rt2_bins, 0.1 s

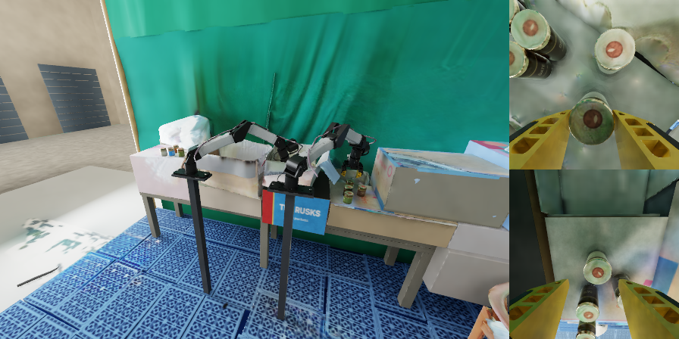R 454 -591 259, 19 1 -98, 1 -100 -1, 64. L 354 -225 264, 24 -33 -91, -81 -59 0, 49. Camera -818 -370 767, 88 30 -38, 32 -95 0

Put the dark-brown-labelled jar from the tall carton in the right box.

0 128 128 128 128 128 128 81 128 128 127 128 128 128 157
